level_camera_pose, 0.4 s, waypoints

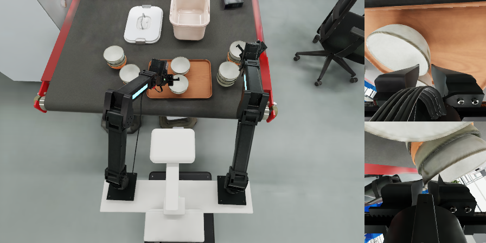R 358 823 720, 30 56 77, -68 -44 59, 9. L -82 876 585, 32 82 48, -95 27 17, 21. Camera 937, -1 93 37, 100 1 0
R589706430530556577432456559009 L480719396532582548405527517021

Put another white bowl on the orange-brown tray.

R589705430530555578432455558000 L479716395531584545405526517024
